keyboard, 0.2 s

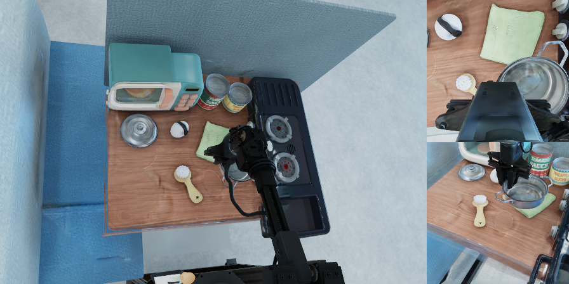R 249 653 200, 2 100 2, 100 -2 -3, 10. Camera 752, 31 89 33, 94 -33 0

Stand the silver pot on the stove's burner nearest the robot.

> d20 r2 w2 e1 x10
